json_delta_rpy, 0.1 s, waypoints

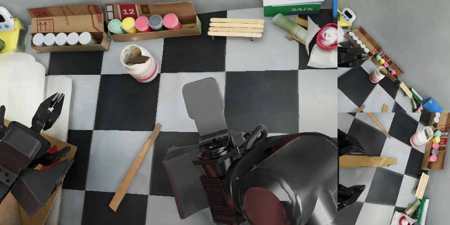R 291 -91 113, 43 11 -90, 22 -98 -2, 68. L 370 198 192, 87 -25 -43, -48 -68 -56, 0. Camera 131 -213 852, 28 28 -92, -1 -96 -29

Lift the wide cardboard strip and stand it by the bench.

{"right": {"position": {"x": 5.1, "y": 17.7, "z": -28.1}, "rotation": {"roll": -3.2, "pitch": 15.5, "yaw": 1.8}, "grip": 0.64}, "left": {"position": {"x": 0.6, "y": -4.3, "z": 5.0}, "rotation": {"roll": 4.6, "pitch": -2.2, "yaw": -4.2}}}
